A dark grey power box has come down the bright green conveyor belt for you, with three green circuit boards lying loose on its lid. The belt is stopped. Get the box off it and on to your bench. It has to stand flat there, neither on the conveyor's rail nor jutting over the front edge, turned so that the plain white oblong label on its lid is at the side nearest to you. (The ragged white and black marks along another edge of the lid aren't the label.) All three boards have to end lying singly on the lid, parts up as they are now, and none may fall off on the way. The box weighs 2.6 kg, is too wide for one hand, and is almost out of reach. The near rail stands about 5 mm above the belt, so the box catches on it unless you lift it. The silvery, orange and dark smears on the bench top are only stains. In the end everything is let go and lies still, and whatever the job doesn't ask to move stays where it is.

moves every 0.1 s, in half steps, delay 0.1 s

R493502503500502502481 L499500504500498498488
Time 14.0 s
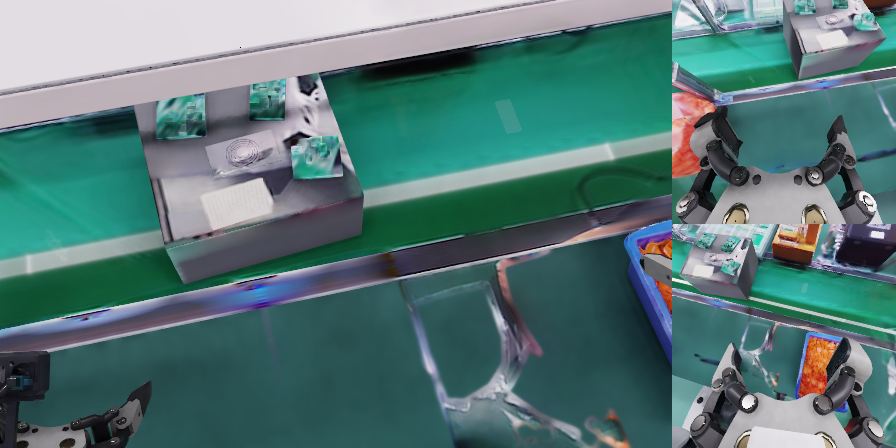C563 R582649326461557572588500547121e625662222 L441673295495556583600499506121e458672173

R489506506499502506482 L501500506501498494488
R473512513497504512489e516488499 L501500515504494489492
R461518518494506517500e516488501 L499500522506492483500
R448534522491508521500 L501502533507488477500
R434534531492512529500 L497502540510484472500
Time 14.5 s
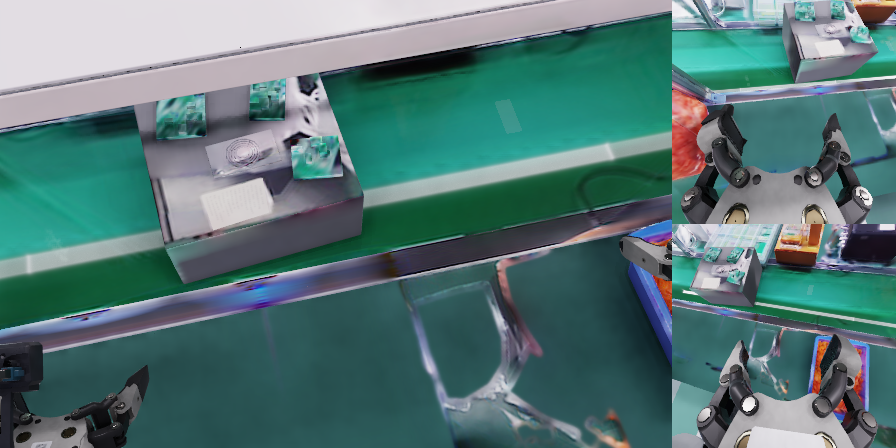C563 R576651329459555573590511542104e624662223 L441674298497554584599489511110e461673176

R412542540490514537500 L501504551512484464500
R397548549489514543500e424536522 L499508561513480458500
R388554556488514547500e407536523 L499508569516478456500
R387556560488516547500 L499510573516480456500
R384556565486516544500 L495514579513480458500
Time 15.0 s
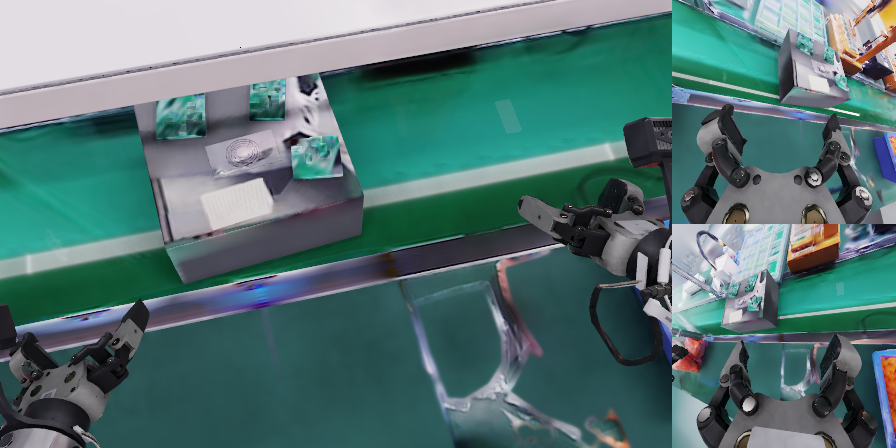C563 R554663342452545575585545527104e607669228 L441675313499544590586454523110e470672187

R383558569486516544500 L494516585513480460500
R391554571489514541500 L496516587512482464500e493488560
R395554569490512537500 L494520585510484465500e479486559
R410548568492510529500 L493522580507490475500
R418542566491506525500 L489520579507490479500
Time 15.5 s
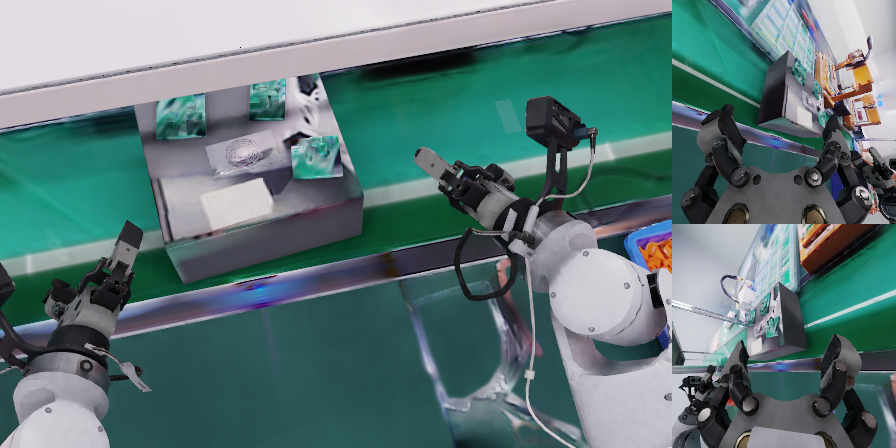C563 R527678362449534579566575510104e580670237 L439681336497534594559425529110e471668203

R435536564494506519500 L488520573506492483500
R446530562497506514500 L492518568505494487500e470476555
R456526554496502509500 L491518559502496492500e463476547
R463520547496500507500 L491518553501498496500
R475514540 L492512545
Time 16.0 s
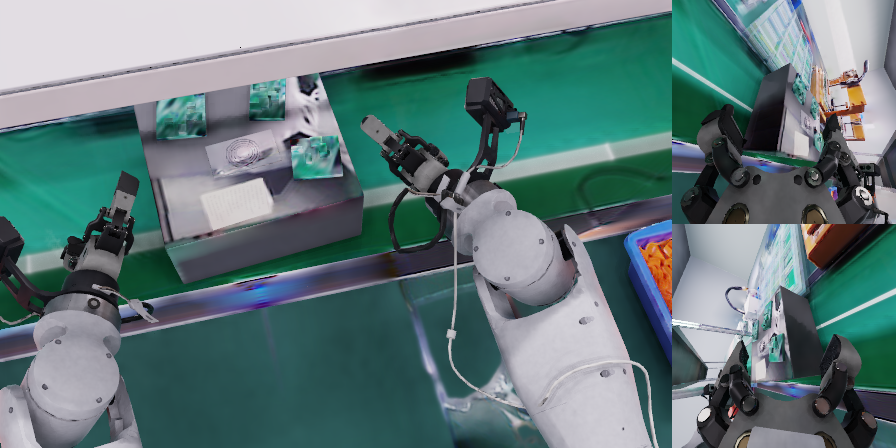C563 R515686376449531580557582505104e569662248 L437685351496531595550418529110e467663216

R479512532 L492510535
R485506521 L493504523
R491502514 L495502515
R494498507 L494500507
R495498503 L495498503
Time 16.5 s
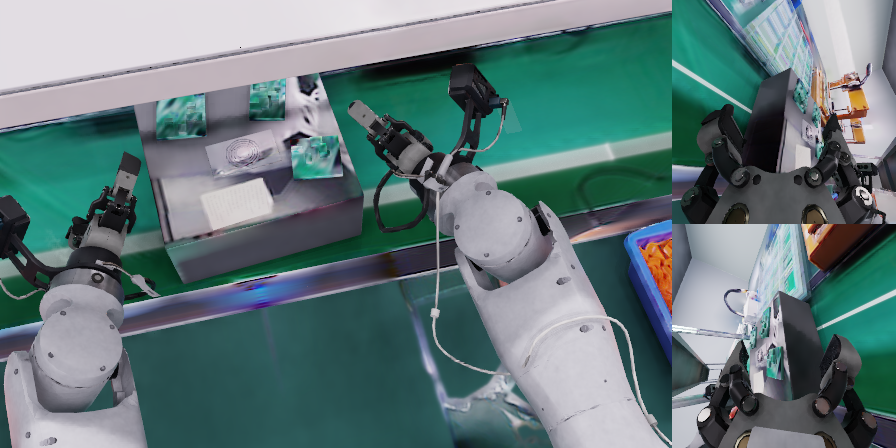C563 R512689382448531580556582505104e567654256 L436688358496531595549418529110e463659222

R496498499
hold
hold
hold
hold
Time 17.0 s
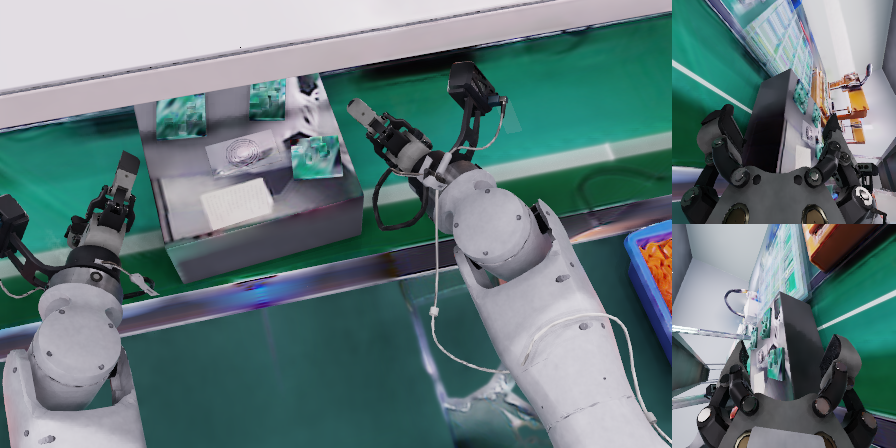C563 R511688382448530580556582505104e566654256 L435688358496531595549418529110e463658223

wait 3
R475500493 L528502510
R448500485500502500500 L557502520
R445500482 L561502519
R458502485 L542500513
R475502491 L527500508498502500500
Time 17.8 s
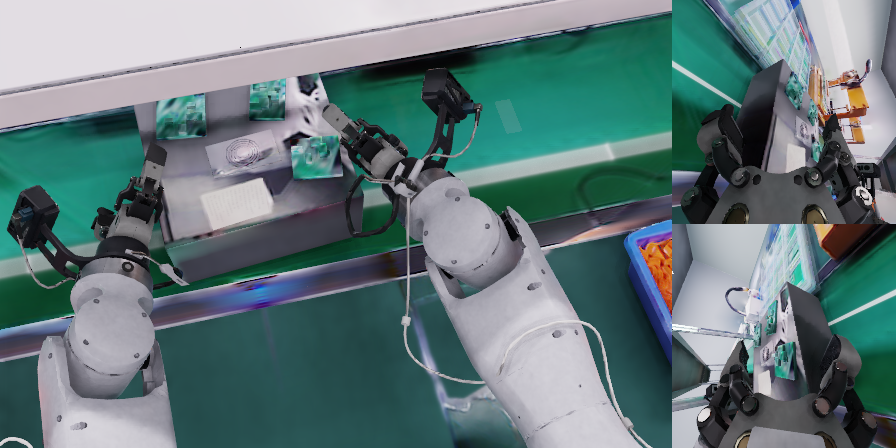C563 R503688380449530580556583504104e562653255 L443688361495530595549418529110e466657224

R477502491 L527500506
R473498490500498500500 L529498506500504498500e494500499
R470498487500496502500 L533500507500506498500e494500499
R455492480499492504500 L547496508500510500500
R438486474499488504500 L563490512501510496500
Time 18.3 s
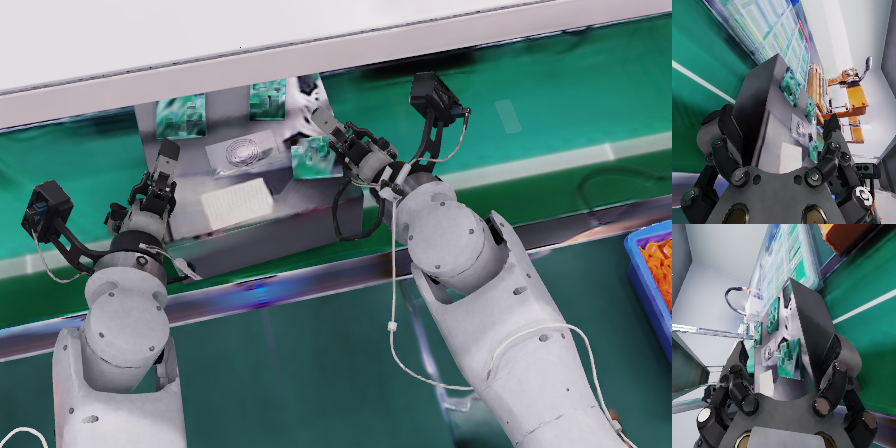C563 R501688379450530581556583504104e561653255 L447687363496531595549417529110e466657225

R430480473501486506500 L571482513503512495500
R420474471503486507500 L580476517505514495500
R418468472502486509500 L582472520505516495500
R416462474500484508500 L583466522504516493506e504492509
R415460476498484508500 L581464524502516492500e500490510
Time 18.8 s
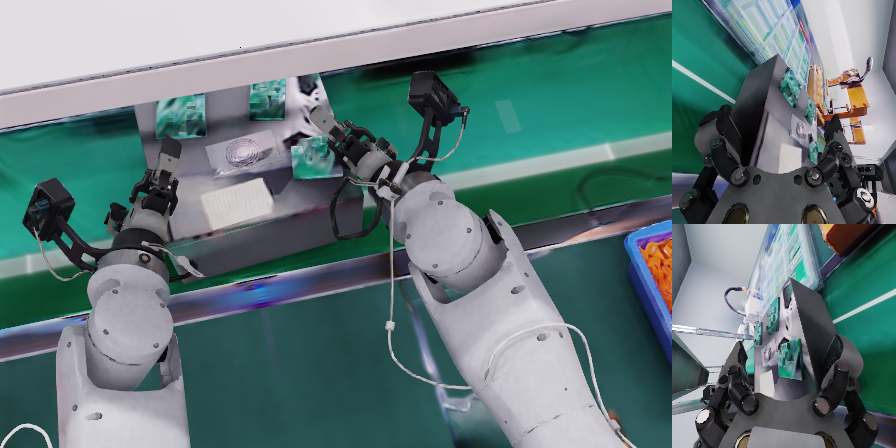C563 R501688379450531581557582503107e560653255 L447687363495531595548418530114e466656225

R415460476499486506505 L583464524503516495500
R416462474501486506500 L584466520503516495500
R416462472500486508500e487490501 L584466518502516492500
R417462466498484508500e488496497 L585466514502516492500
R418462464501482506500 L588466511502518492500
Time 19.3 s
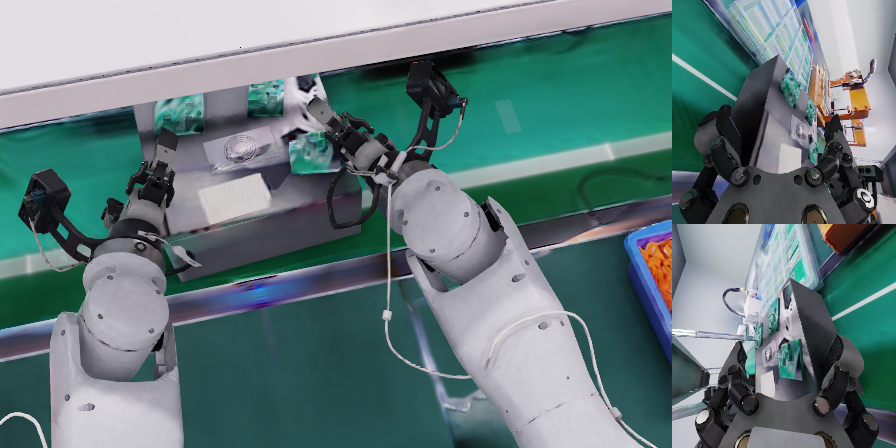C563 R500686380451535580557582499108e561652256 L446685364495535594548419533114e464656226

R421466460503484507500 L591470507504518493500
R422470455503486507500 L591474503506518493500e510508492
R422472453503486507500 L592476501506516493500e508508490
R420472452503484507500 L590476501505516495500
R420472454503484507500 L590474501506516493500
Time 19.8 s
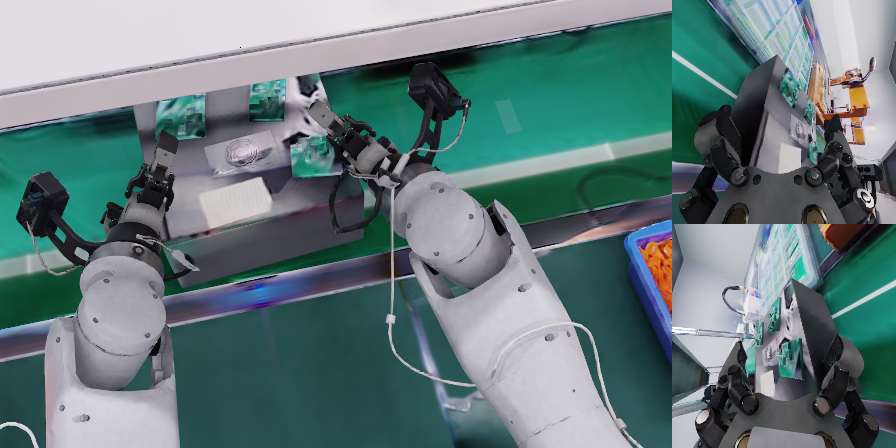C563 R501685378451535579557582499108e562654254 L447685362495536593548419533114e463658224

R420472454503484507500 L590474501506516493500
R422472455503484507500 L590474501506516493500
R424472453502484509500 L590474499506518493500
R424472453502484509500 L590474499506518493500
R424472453503486507500e497510487 L590476499506518491500
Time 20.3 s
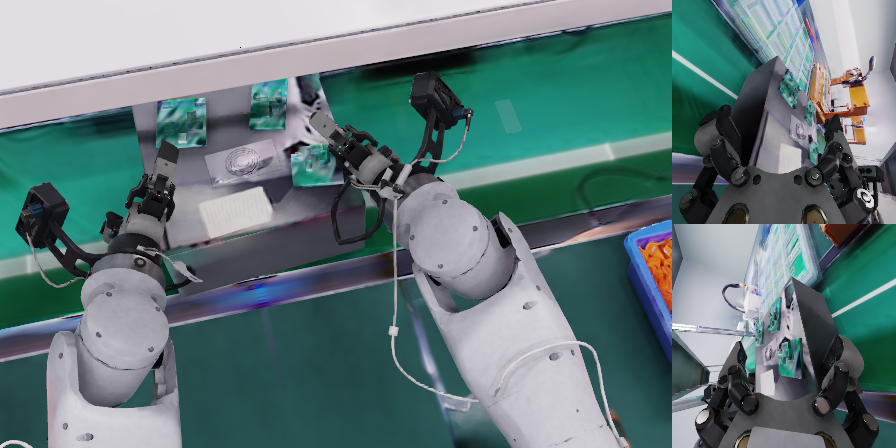C563 R501685374450536579557582499108e563658250 L447684358495535593548419534114e463660220

R424472455505486507500e497508487 L590476499506518491500e506506491
R424472455505484507500 L592476499504518493500e504506491
R422470453502484509500 L590474501506518493500
R420470452502484509500 L586472500506516491500
R420470452502484509500 L586472498506516491500
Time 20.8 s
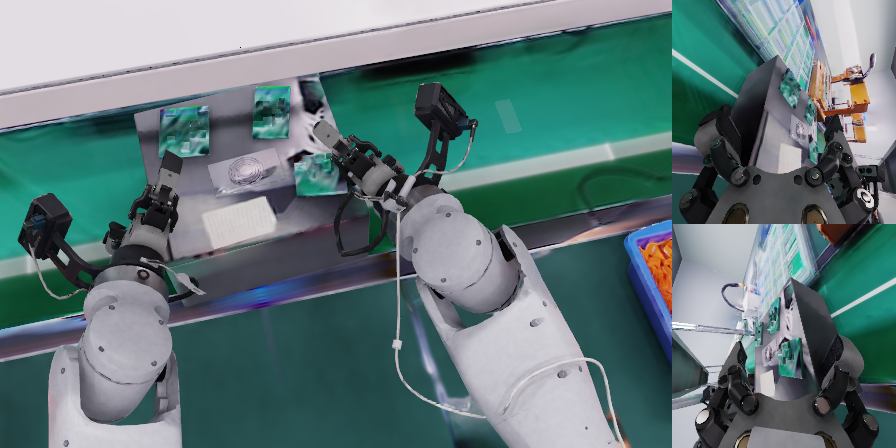C563 R502685371451536580558582499108e565661248 L448685355495536593548419534114e463663216

R422470453502484509500 L588472499506518491500
R422472453504482509500 L588474499506518491500
R422472453505482507500 L588474499506518493500
R423472451503484507500 L588474499506518493500
R423472451502484509500 L586474498506518493500
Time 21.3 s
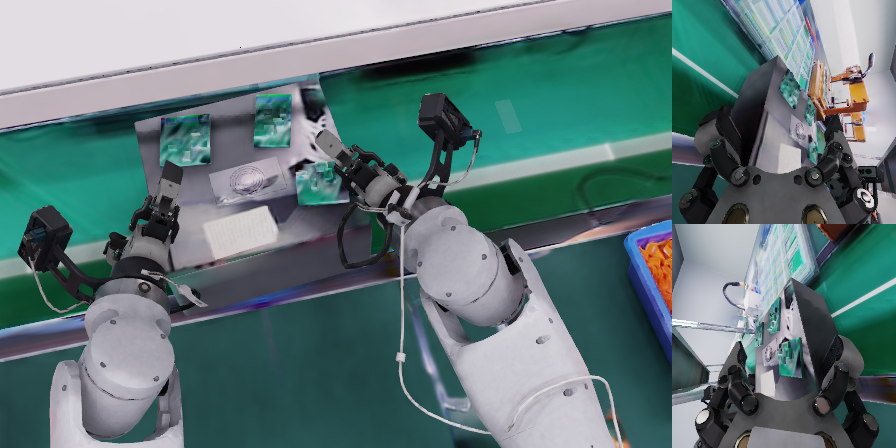C563 R503685367451536580557582499108e566664244 L449685352494536593548419534114e463665213

R423472451502482509500 L586474498506518491500
R423472451502482509500 L586474498506518491500e504504491
R422472453503484507500 L586474498506518493500e502504490
R421472450503484507500 L586474498506518493500
R421472450502482509500 L585474496506518491500
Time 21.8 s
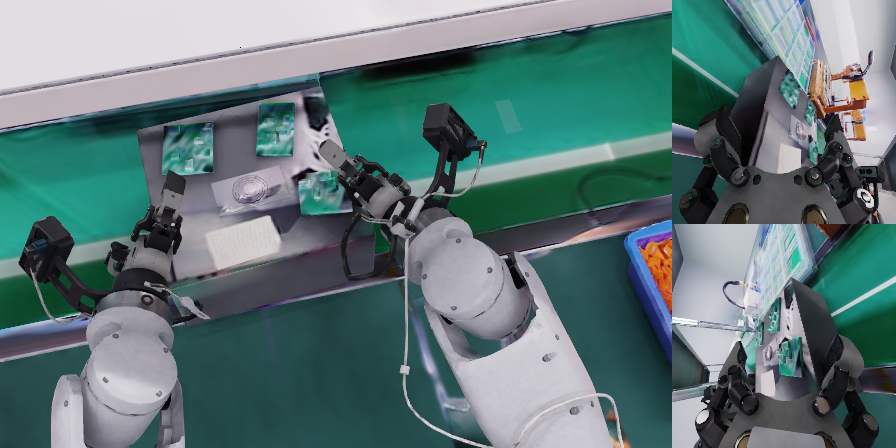C563 R504685364451536580557582499108e567666241 L450685349494536593548419534114e462666210

R421474450504482509500 L585474496508518491500
R423474451505484507500 L585476496508518491500
R423474449505484507500 L585476496508518491500
R422474455504484509500 L584474500508518491500
R421474458506484510500 L583476504510518492500
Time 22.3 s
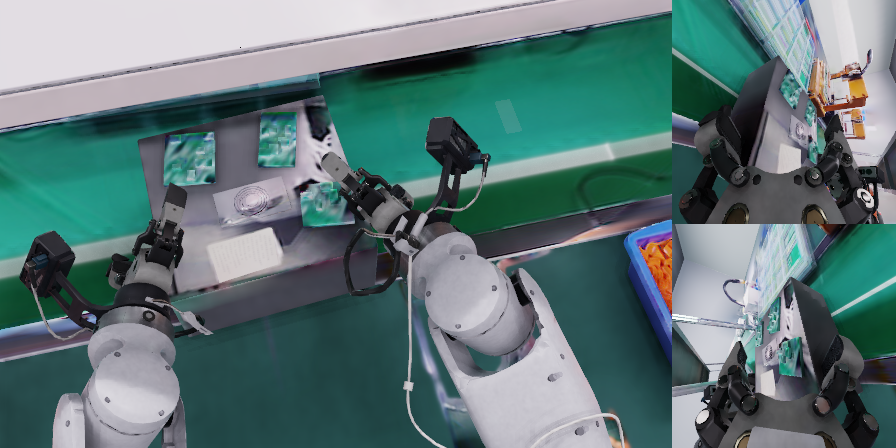C563 R505686360451535580557582499108e569668238 L451685345494535593548419533114e463668206

R424476461506484510500 L581478505510518494500
R426480464505484507500e495500497 L577480504508516493500
R437486468503486507500 L565486502506516493500
R449494471501486504500 L553494499504514493500
R462498476501488504500 L540500496501510494500
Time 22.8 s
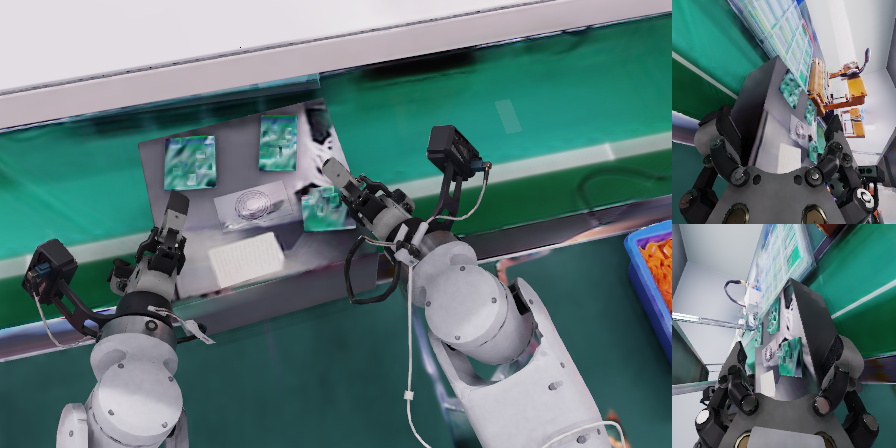C563 R505687360451533581557582501108e570669237 L451686344495533594549418531114e463668205

R473502482499490504500 L528504496501508496500
R479504485498494502500 L521506496499506496500
R486504489498494502500 L513506495499506496500
R491504492 L510506494
R495502493500496500500 L503504495498502500500
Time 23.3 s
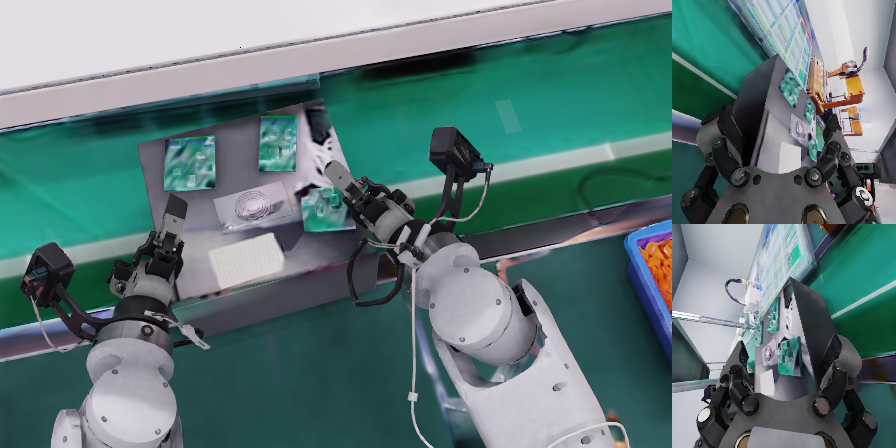C563 R505687359449533580556583502104e571669237 L451686343497532595548418530110e462669203

R499502496 L499504496
R502504498 L497504495
R506504501500500500514 L493504494500500500514
R510504502 L491504496
R513502505500500498495 L489504496500498500496
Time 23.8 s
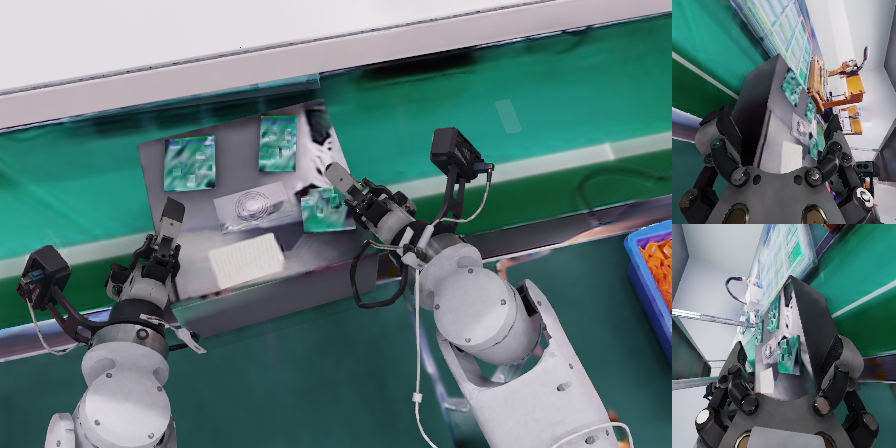C563 R505687359449533579556583502111e572669237 L450686342497533594548418530116e462669203

R511500504500500498487 L495504497498500500490
R507498504500500498491 L498504498498500500493
R503498503
R503498503
R503498503
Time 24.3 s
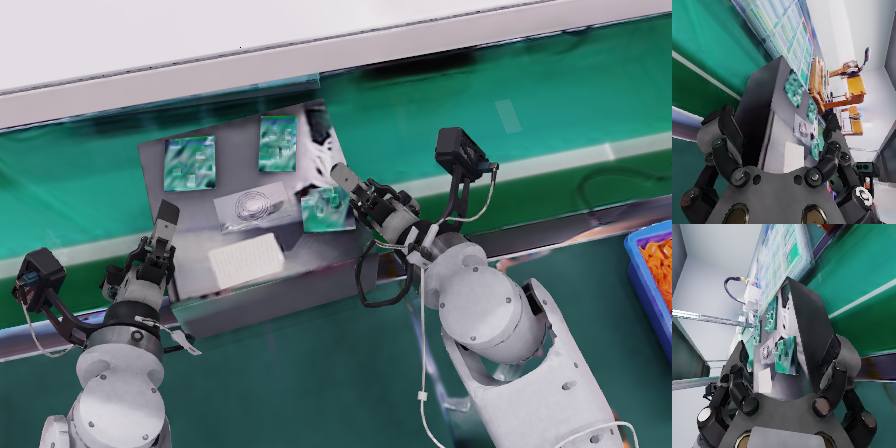C563 R507688359449533579557582502103e572669237 L449687342497533594548418531110e461669203

R503498503
hold
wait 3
R492504517497496493500 L494504519492500500500
R485508534494490489500 L488508538484500501500
R476506554492484482500 L480504563477502501500
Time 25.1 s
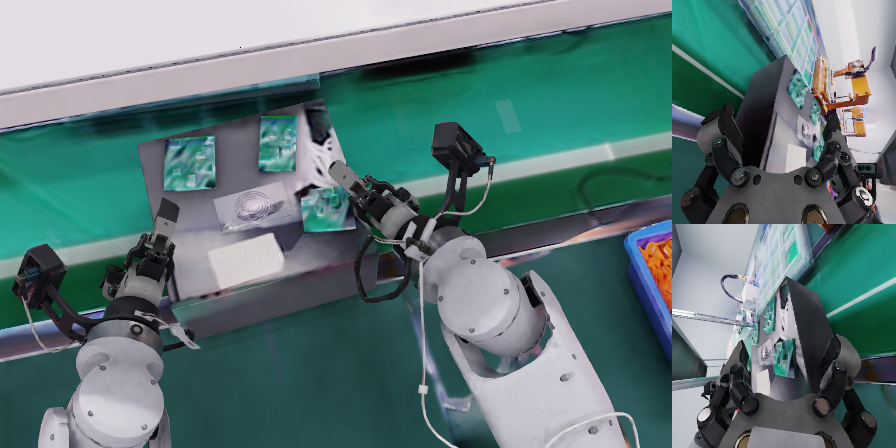C563 R506688361448536577559580502103e572667241 L448688344497538592547419535110e460667206

R472508565491480478500 L477508577473502500500
R472500565492482478500 L482504576475502501500
R473500558492486480500 L488504567478502499500
R470498534495490487500 L496502546484500499500
R474496517497494493500 L503496531490500500500
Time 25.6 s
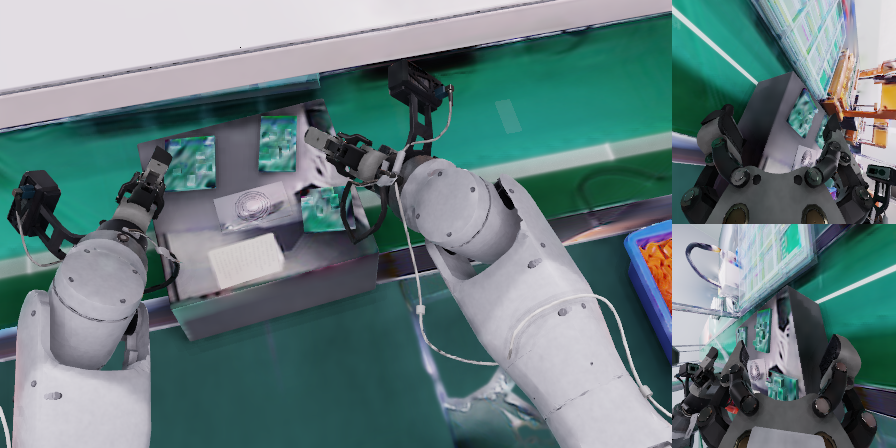C563 R500691375445552566572569506103e567650260 L444692360498557582547428551110e455654228

R483498504 L505498515
R492498500 L501498504
R496500499
R497502497
R494500499
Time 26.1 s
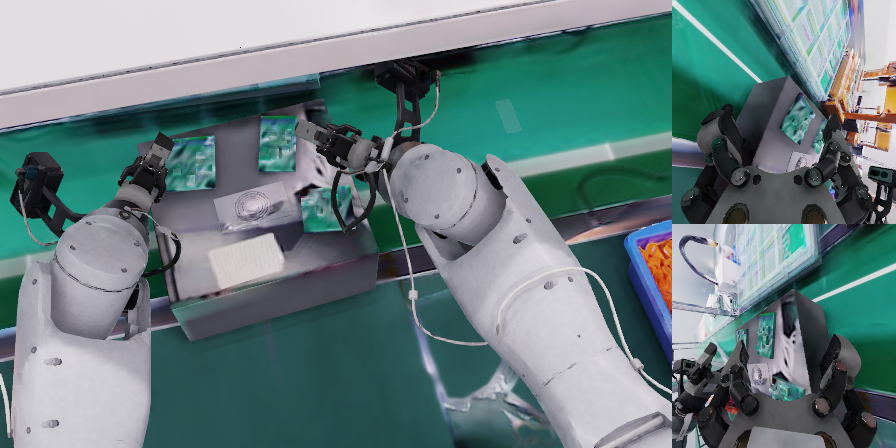C563 R498691376445553565573568506103e564643264 L444691363498560580547430553110e455649232

R496500499
hold
hold
hold
R489498496500498500500 L508500500
R481498492 L518498500
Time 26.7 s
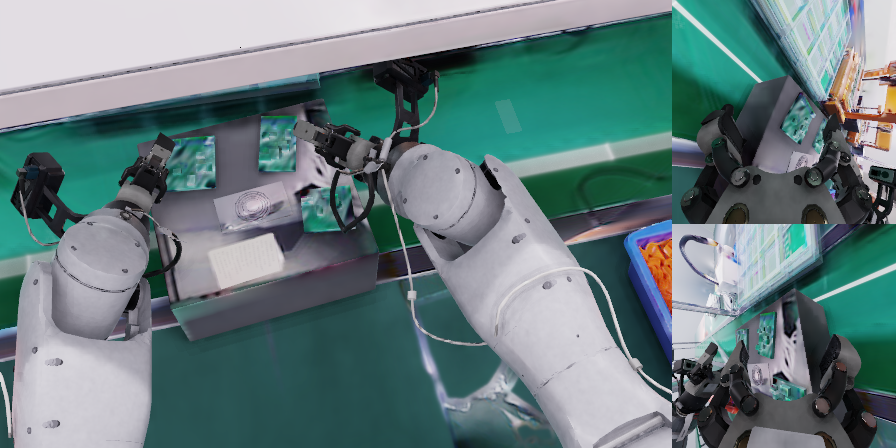C563 R497691376445553564573568507103e564643264 L444691363498560580547430554110e456649232

R474496488500496502500 L528496504502502498500
R468494485499494504500 L531494507503504497500
R451484481501492506500 L547486512503506495500
R436474476500490508500 L564478516504510493500
R426464474502488511500 L573468520506512491500
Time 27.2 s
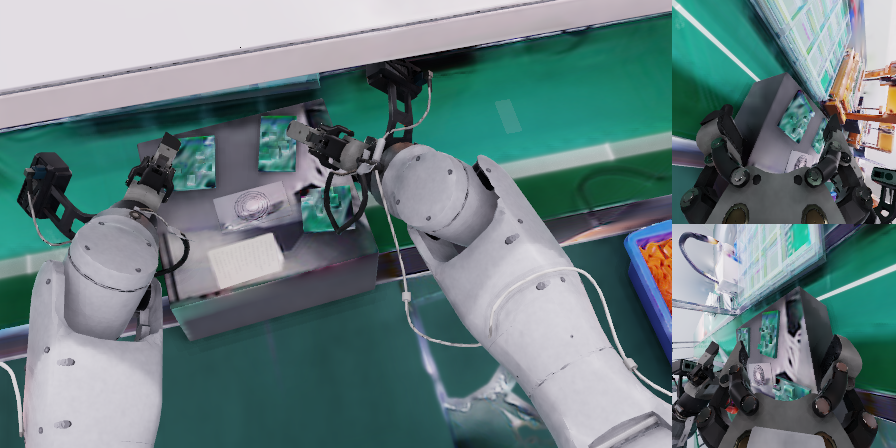C563 R495691376446553565574567507106e563643264 L446691363496560580548431554112e457649232

R416454472504486511500 L582458526508514490500
R412446473503486513500 L584452528511514488500
R407438474505486513500 L585444531511514488506
R410434470505486513505 L586438527511514488500
R411432467505486513500 L587436525510514490500
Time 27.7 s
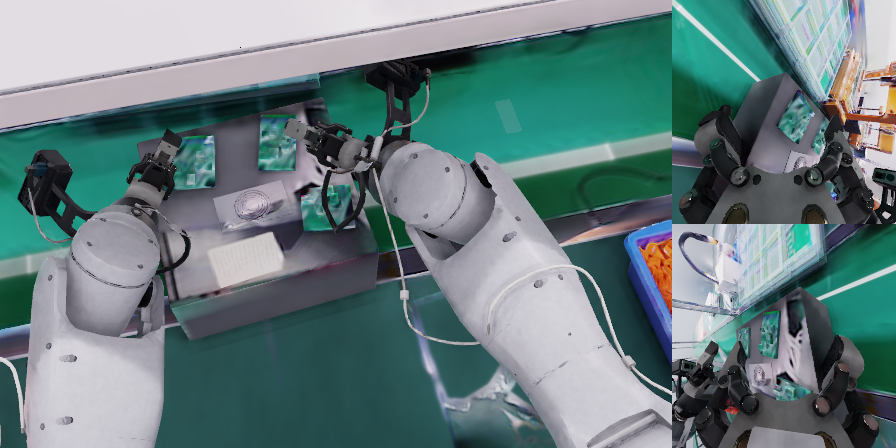C563 R495689376446553565574567507109e563643264 L446690363495560580548431554114e457649232

R414440461503486513500 L592440518510516490500
R418448454501486513500 L594448512508516490500
R421450448503488513500 L597450507508516490500
R424450445504488511500 L598450503510516490500
R427456439504488511500 L601454495510516490500
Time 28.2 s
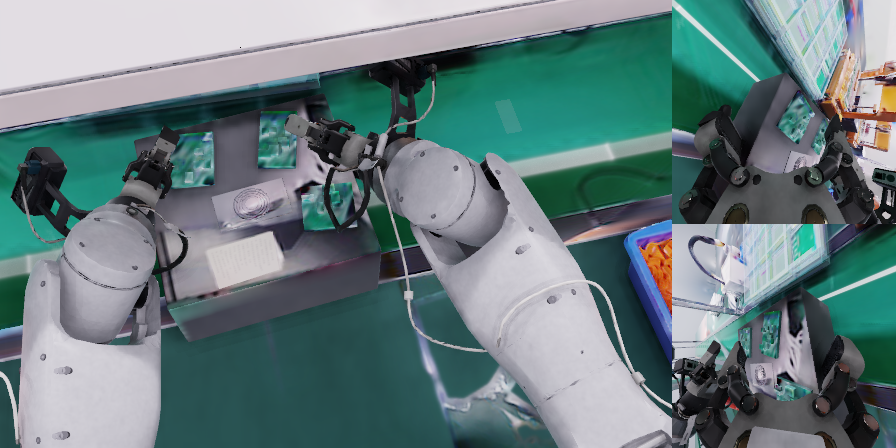C563 R496685373445553565573568507109e565648261 L446686361496559580548430554114e457651230

R430460434504486511500 L604458492508516490500
R434466428502486511500 L607462486508518490500
R436468425502488511500 L608464482508518490500
R442468418504488511500 L611464477508518491500
R445470412502486511500 L614466473508518491500
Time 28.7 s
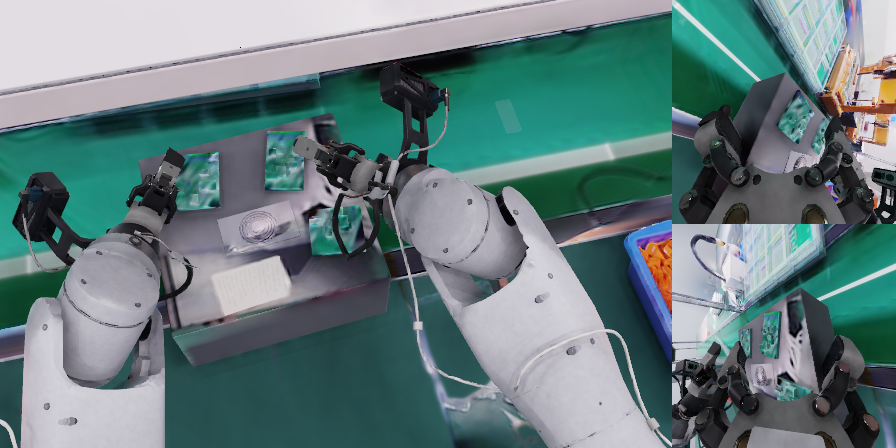C563 R499684363446552566573568506109e571659252 L450685351497559581548430553114e457659220

R450472409502486511500 L617466468508518490500
R455474406502486509500 L618468464508518490500
R457474405502486509500 L621468461508518490500
R461476406502484511500 L623468461508518490500
R463476404502484511500 L623468461508520490500
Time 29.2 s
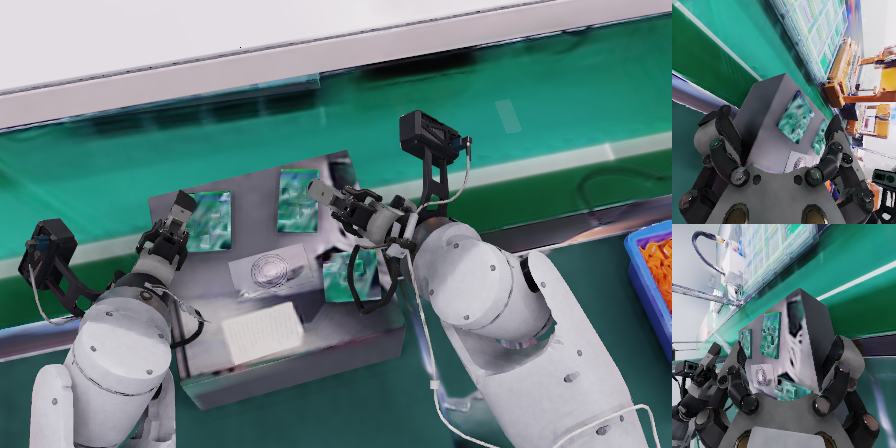C563 R504684349447551568573568506109e578668240 L454685337497558581549430552114e459666208

R467478405500486508500 L625470461506520489500e551518462
R467480405500486508500 L621470459506520489500e557516463
R467478407502486511500 L619470460507518487500
R467480405500486510500 L615468459508518490500
R469480405500486510500 L618470458508518490500
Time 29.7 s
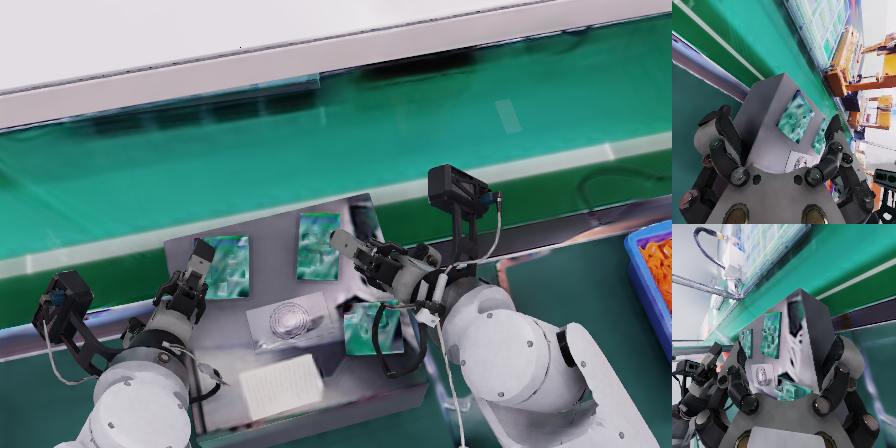C563 R510684335448551569573568505109e585674229 L460686325499558581550430551114e463671196

R469480405500486508500 L616472455507518487500
R471480408500486508500 L616472455506518489500e550504458
R470480412500486510500e507510438 L613472459506518489500e554502458
R470482414500488510500e503508437 L611472460507520487500
R467480417499488512500 L606472465507520487500
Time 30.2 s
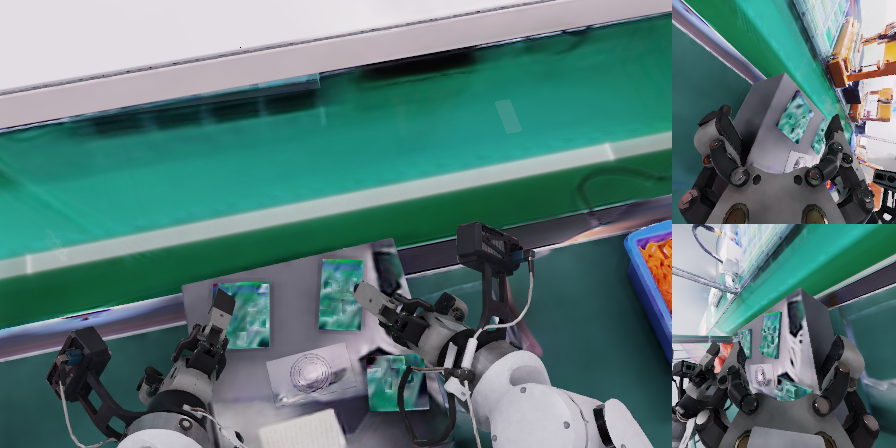C563 R517685320450551570574567503109e592676214 L466686310500558582551430550114e469673182

R465478423499486512500 L603470469507520487500
R466478429500486510500 L604472475507518487500e539496472
R467478436500488510500 L603474477506518489500e542494474
R466480441500488510500 L602474483507518487500
R462484447500486510500e493500464 L599476487507518487500
